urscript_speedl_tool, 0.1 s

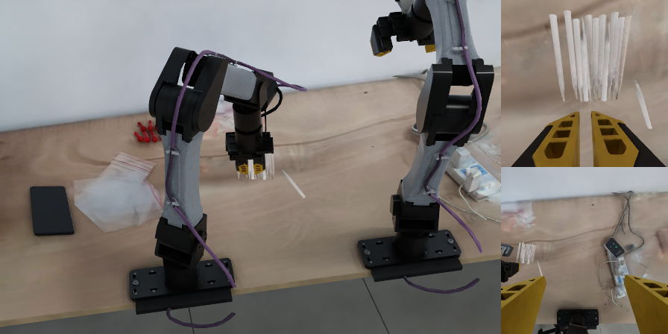R 314 665 1137, -8 88 47, 99 0 16, 93. L 1 934 1072, 5 99 10, 100 -5 1, 9. Camera 972, 0 65 76, 100 0 0

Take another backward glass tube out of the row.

speedl(in_tool([0.000, 0.000, 0.000, 0.00, 0.00, 0.00]), a=5) # right
rq_move(0) # right
speedl(in_tool([0.001, -0.001, 0.010, 0.00, 0.00, 0.00]), a=5) # left
rq_move(233) # left
